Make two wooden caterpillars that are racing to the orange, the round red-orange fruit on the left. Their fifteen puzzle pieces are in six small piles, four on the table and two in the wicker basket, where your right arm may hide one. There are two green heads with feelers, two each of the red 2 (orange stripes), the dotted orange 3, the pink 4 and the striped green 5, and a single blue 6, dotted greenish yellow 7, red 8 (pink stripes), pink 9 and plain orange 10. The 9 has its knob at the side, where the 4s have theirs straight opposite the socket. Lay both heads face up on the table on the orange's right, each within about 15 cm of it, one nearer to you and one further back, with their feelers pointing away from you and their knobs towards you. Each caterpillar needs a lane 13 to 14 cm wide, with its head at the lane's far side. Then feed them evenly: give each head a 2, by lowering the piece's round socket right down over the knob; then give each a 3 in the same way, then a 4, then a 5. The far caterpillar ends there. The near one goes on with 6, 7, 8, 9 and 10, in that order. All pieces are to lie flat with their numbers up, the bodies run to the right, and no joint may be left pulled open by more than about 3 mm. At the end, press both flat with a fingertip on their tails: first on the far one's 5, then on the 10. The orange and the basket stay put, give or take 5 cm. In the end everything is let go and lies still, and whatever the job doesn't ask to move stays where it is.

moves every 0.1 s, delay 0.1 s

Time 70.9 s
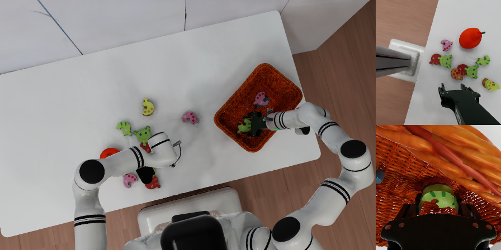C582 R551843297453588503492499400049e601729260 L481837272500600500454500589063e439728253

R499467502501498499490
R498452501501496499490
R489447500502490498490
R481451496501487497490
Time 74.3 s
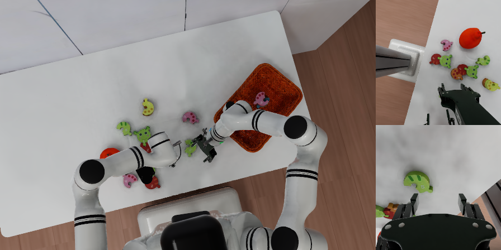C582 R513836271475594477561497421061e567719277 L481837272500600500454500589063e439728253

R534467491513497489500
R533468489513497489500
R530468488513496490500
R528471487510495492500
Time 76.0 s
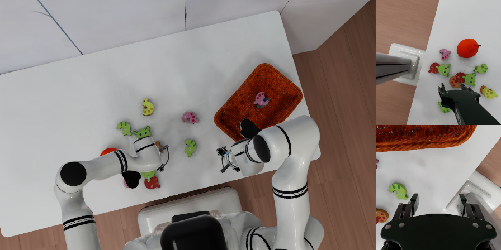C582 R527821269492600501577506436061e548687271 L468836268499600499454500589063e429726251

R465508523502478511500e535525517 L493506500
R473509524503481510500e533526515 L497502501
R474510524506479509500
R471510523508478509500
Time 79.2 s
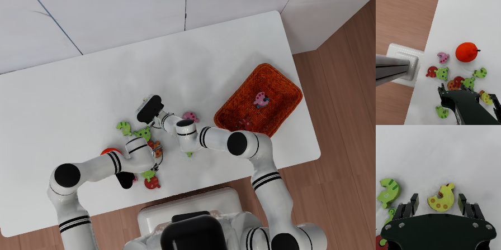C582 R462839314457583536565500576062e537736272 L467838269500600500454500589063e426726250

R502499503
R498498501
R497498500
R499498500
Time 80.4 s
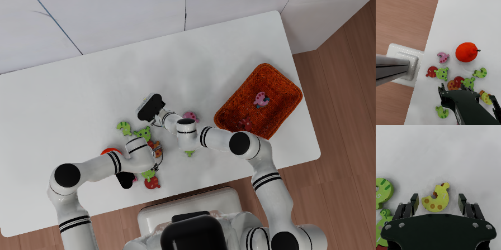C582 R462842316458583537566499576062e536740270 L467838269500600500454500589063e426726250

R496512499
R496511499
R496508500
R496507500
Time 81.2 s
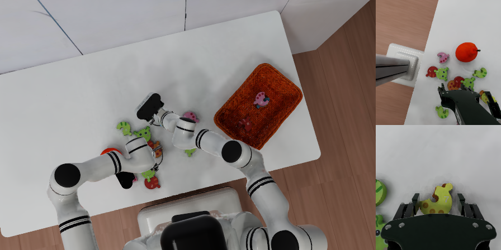C582 R461847317458583537566500575049e533745265 L467838269500600500454500589063e426726250

R499499500500499500488
R499499500500499500489
R500500500500501500489
R500500500500500500489
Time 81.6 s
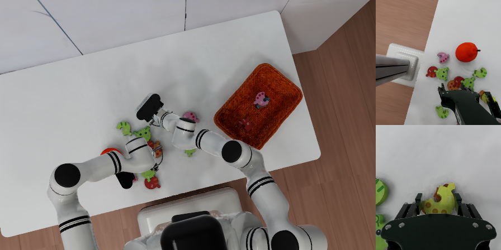C582 R461847317458583537566500575049e533745266 L467838269500600500454500589063e426726250

hold
hold
hold
R500493500
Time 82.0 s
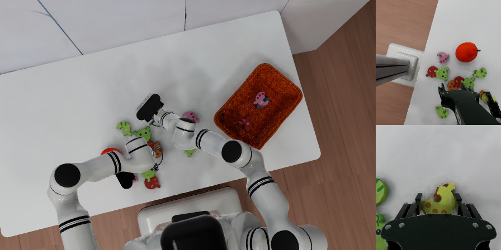C582 R461847316458583536565500576049e534744267 L467838269500600500454500589063e426726250

R500486500
R511483496501497499490
R521485491501495498490
R532490487501488495490
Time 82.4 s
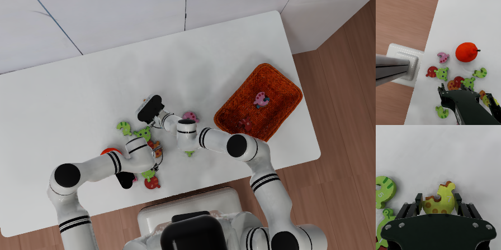C582 R464842312457583534563501577049e539738271 L467838269500600500454500589063e426726250

R538495484500483494490
R538498483498481495490
R534498483498480496490
R527497487498483498490
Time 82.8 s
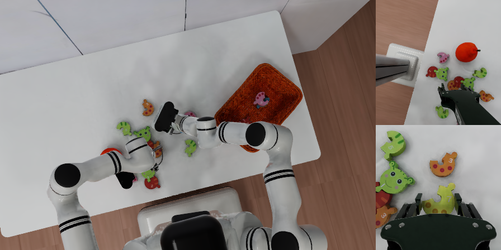C582 R479842303456588520536497593049e550730277 L467838269500600500454500589063e426726250

R516497492498490500490
R524501488496489499490
R532503481497480499490
R539506478496481499490
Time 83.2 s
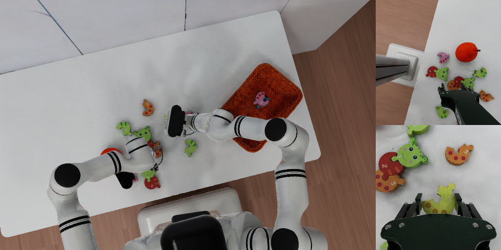C582 R486840298453588507509497600049e562732276 L467838269500600500454500589063e426726250

R540507478496482500490
R536504479496480502490
R537505478496480502490
R535505477496480503490
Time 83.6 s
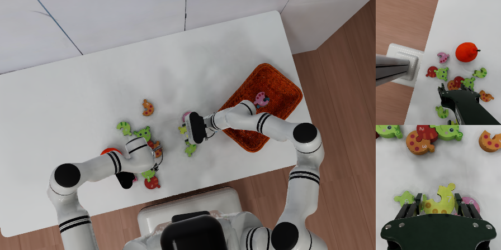C582 R501841289452587488476500597049e576739272 L467838269500600500454500589063e426726250

R535505476497481504490
R536506475497483505490
R535509476497489504490
R532511479498495502490
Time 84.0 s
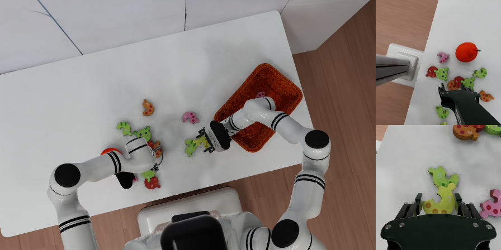C582 R515844279452584474452500587049e581744267 L467838269500600500454500589063e426726250

R518513487
R507515495
R499512499
R499508498
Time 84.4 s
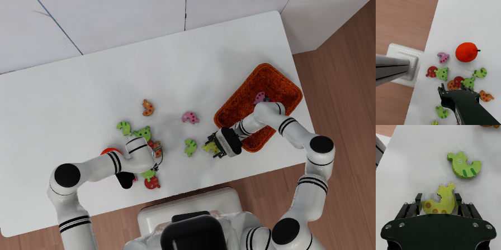C582 R520849276452583472450500587049e584747264 L467838269500600500454500589063e426726250

R498503498500500501514
R498501498500500501506
hold
hold
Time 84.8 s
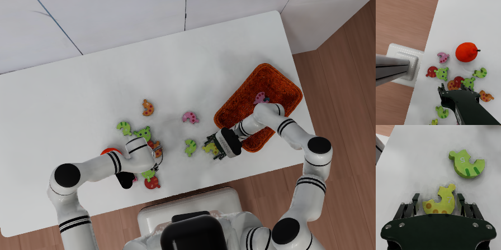C582 R520850276452583472450500587055e583748264 L467838269500600500454500589063e426726250

hold
hold
R500499501 L497498494
R501497501 L495496489
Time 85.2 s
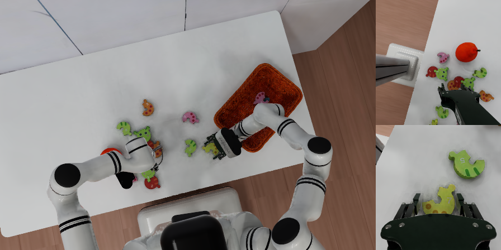C582 R520850276451583472450500587055e583748264 L467837268500600500454500589063e425726249

R501495501 L489495481
R501494500 L485494475
R501492500 L487501481
R501490501 L492508492
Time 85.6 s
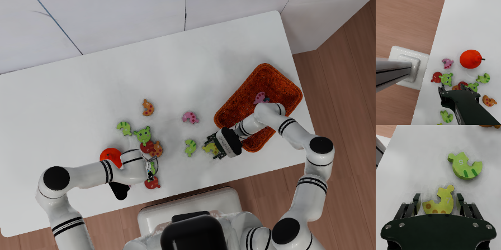C582 R520848276451583472450500587055e585747264 L462836259500600499454500589063e420724248

R501486503 L498506497
R500483504 L501502497
R486485511501503497500 L502500499
R473489516502507494500
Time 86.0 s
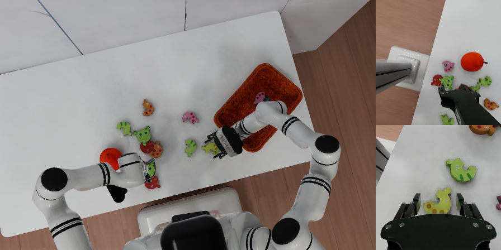C582 R518842278452584473454502589055e585742266 L461837259500600500454500589063e419724247

R466492520505512493508
R468495520506516491508
R471495520507517492505
R470494521508517493500
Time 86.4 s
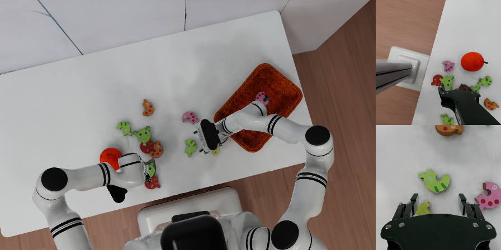C582 R506841285459590489479502598062e577735272 L461837258500600500454500589063e419725247

R470495520508518496500
R467494520509517498500
R468496518508516501500
R466495518508515504500
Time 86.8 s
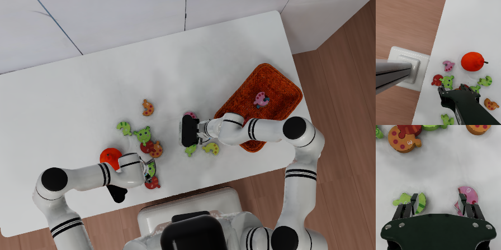C582 R494840294463592511512493599062e566730277 L461837258500600500454500589063e419725247

R469498515507516506500
R471500514507517508500
R475503513505517510500
R475504512503518512500
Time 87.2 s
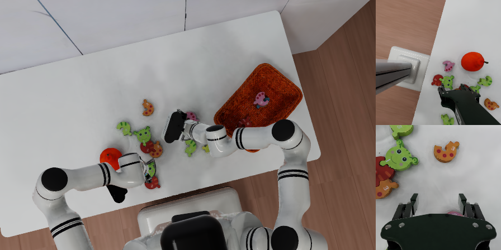C582 R481838302457585530540488591062e562739274 L461837258500600500454500589063e419725247

R475505514502518515500
R473505513502517517500
R472507514501513514500
R468509513500509511500
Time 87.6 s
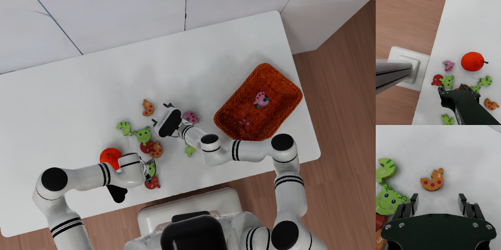C582 R471839311448573545563496578062e561754265 L461837258500600500454500589063e419725247

R474508510500504507500
R482509503
R490503503
R495499500
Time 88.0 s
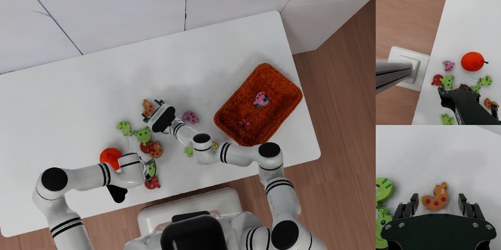C582 R463842314446570547566500575062e554759261 L461837258500600500454500589063e419725247

R498499499
hold
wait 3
R498504501
R496510502
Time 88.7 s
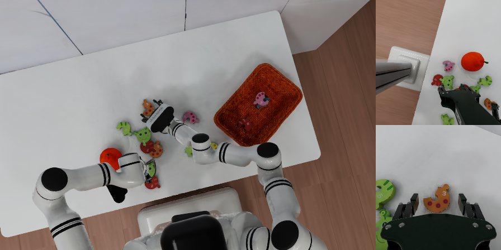C582 R463843314446570547566500575062e552760261 L461837258500600500454500589063e419725247

R495512502
R494511501
R494509502
R495508502
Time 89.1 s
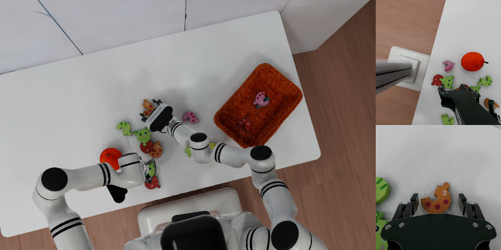C582 R462848315446570547566500575062e548761259 L461837258500600500454500589063e419725247

R496506502
R497505502
R497502501500501501494
R498500499500501500494
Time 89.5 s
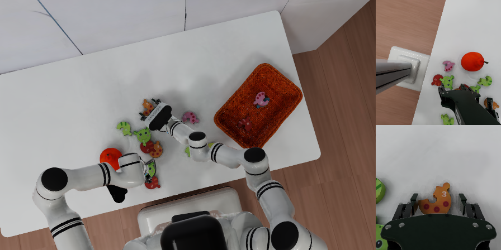C582 R460849317446569548566500575060e545761258 L461837258500600500454500589063e419725247

R500502498500500500477e498497503
R501502500500500500480
R500498503502499499489
R500499502501500500489
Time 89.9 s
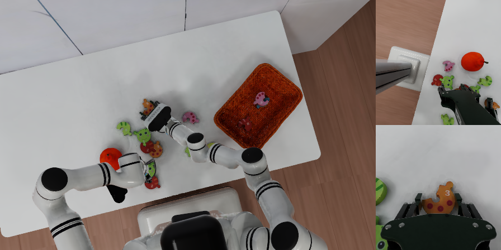C582 R460850316446569548566500575050e544760258 L461837258500600500454500589063e419725247

R501501499500499500489
hold
hold
hold
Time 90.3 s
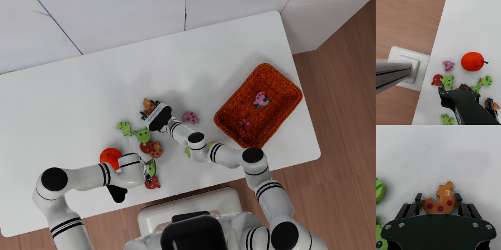C582 R461850316446569548566500575050e545760258 L461837258500600500454500589063e419725247

hold
R499493500
R500485500
R508483491
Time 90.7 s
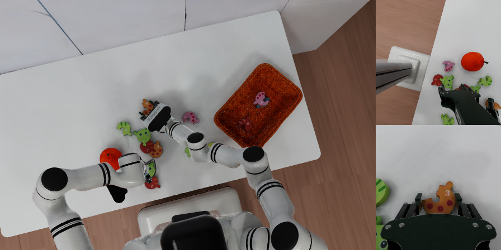C582 R460847315445569547565501576050e548760260 L461837258500600500454500589063e419725247

R516486481500498499490
R525493467499494498490
R531497461499490497490
R532500458499488498490
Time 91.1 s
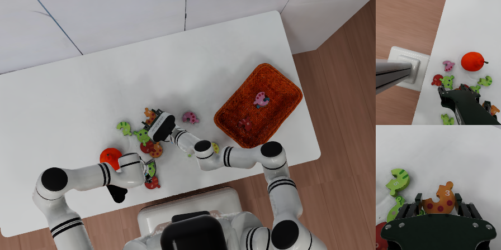C582 R466842301441570540557500582050e561758262 L461837258500600500454500589063e419725247

R533501460500487499490
R532502457500487500490
R531502457500487500490
R530503455500487500490e535495489
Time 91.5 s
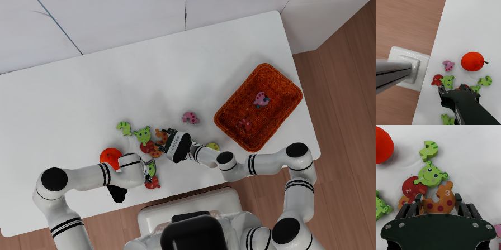C582 R477842282434570528538500592050e578757259 L461837258500600500454500589063e419725247

R530504455500488501490
R527507460500492501490
R525511464499496500490
R514515478
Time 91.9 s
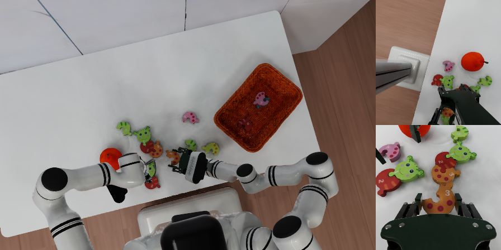C582 R487844265430569519526499597050e588758252 L461837258500600500454500589063e419725247

R506517491
R502513499
R500508498
R500504499500500500514
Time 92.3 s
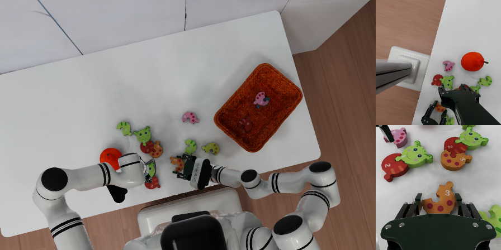C582 R488849263430569518525500597050e590760247 L461837258500600500454500589063e419725247

R500502499500500500514
R500501500500500500510
hold
hold
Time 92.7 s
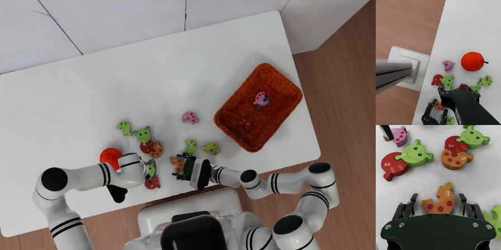C582 R488850263430569518525500597062e590761247 L461837258500600500454500589063e419725247

hold
R501499500
R501498500
R501494501
R501490502
R505480504 L506501500500501500500
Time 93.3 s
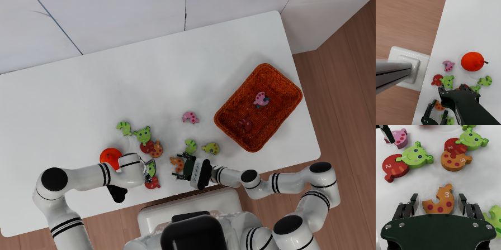C582 R488847263430569518525500597062e591758250 L461837258500600500454500589063e420725247

R509473506500500498500 L512501501500502499500
R520474514499500491500 L523502503501508498500
R529477519498500486500 L531503505501514497500
R531479524498499483500 L541503506501519494500
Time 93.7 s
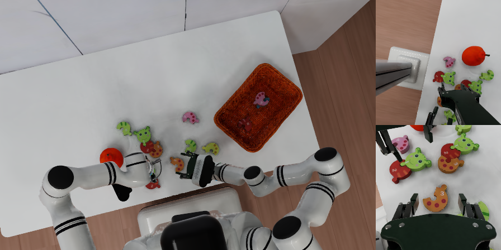C582 R495837266438577516526502596062e589743261 L470838260502600500465500594063e424726249

R530482522497499481500 L545504505501521493500
R528480525498499481500 L542506504502518494500
R527479525498499481500 L538508503502515495500
R526479525498499482500 L525510501501509498500
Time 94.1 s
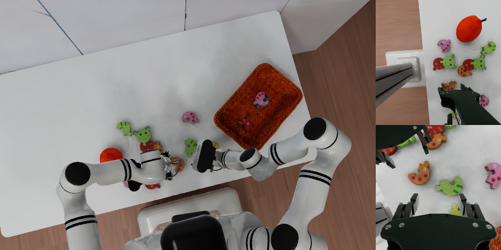C582 R509831272462592508526502596062e572715275 L487841262511599501491500600063e432730251

R524479526498499482500 L515511500500503499500
R521484517496498484500 L506507499
R502483519500498492500 L501502498
R500481521501497491500
